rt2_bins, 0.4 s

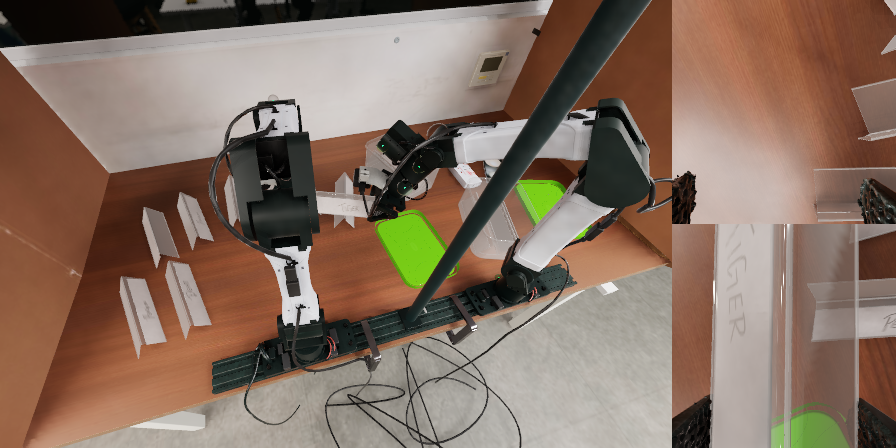R 262 17 128, 18 46 -87, 93 -36 0, 61. L 317 209 140, -1 0 -100, 94 -34 -1, 75. Camera -168 234 667, 59 -16 -79, -26 -96 0

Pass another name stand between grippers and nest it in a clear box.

0 113 87 129 128 127 85 93 121 165 121 127 128 104 40
